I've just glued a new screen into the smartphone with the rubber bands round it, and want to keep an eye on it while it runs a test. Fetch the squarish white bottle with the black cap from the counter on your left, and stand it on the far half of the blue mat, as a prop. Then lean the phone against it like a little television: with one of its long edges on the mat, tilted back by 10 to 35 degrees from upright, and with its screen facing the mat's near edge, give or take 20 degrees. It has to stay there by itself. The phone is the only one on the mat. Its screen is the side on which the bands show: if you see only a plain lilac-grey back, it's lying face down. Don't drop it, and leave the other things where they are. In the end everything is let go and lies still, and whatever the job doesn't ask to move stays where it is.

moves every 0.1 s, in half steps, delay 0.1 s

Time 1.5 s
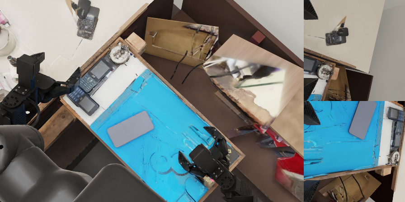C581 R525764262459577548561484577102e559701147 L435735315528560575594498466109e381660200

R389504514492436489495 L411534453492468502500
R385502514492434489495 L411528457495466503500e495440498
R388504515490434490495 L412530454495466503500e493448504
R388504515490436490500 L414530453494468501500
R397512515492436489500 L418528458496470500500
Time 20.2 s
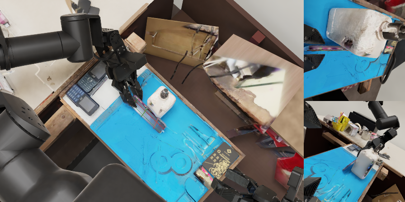C581 R545739235422541548555581521094e572680133 L489773288534565432434464434024e400688298

L489480522501498502507
L484470534
L476454552502500499506
L471442561500500500506
L474448562503498501508
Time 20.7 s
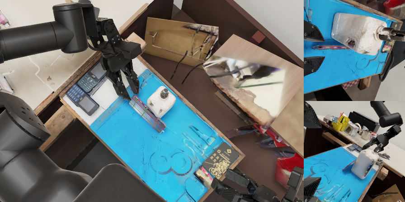C581 R545739235422541548555581521094e572680133 L484765295533565431434463434034e398684300

L479458550502498499505
L488478525
L497494511
hold
hold
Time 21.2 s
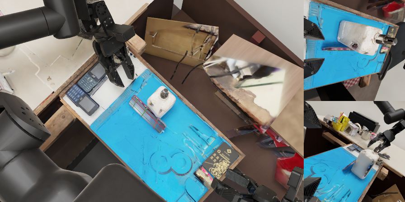C581 R545739235422541548555581521094e572680133 L481759303534565432435464433039e396679302

hold
hold
hold
hold
hold
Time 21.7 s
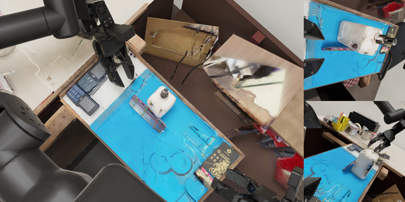C581 R545739235422541548555581521094e572680133 L481758303534565432435464433039e396679302

hold
hold
hold
hold
hold
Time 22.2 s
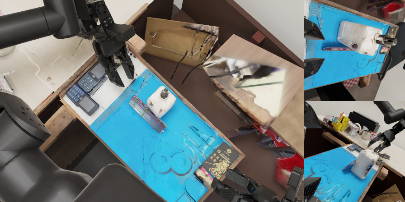C581 R545739235422541548555581521094e572680133 L481758303534565432435464433039e396679302

done
